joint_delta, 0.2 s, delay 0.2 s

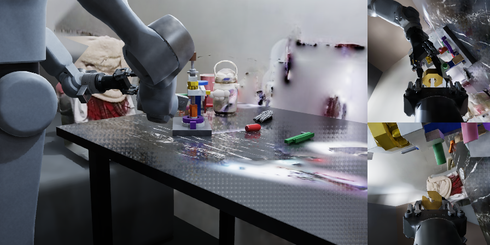R joints -36 57 -46 82 141 -17 -27, 470 110 147, 45 89 8, -22 20 -96, 54. L joints 15 -32 81 -81 54 17 -60, 471 112 148, 46 -88 8, 53 20 -83, 54. Camera -278 -1018 304, 61 76 -22, 78 -62 0

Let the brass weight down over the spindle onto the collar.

R500502500500500501501460 L498499500504501495496512
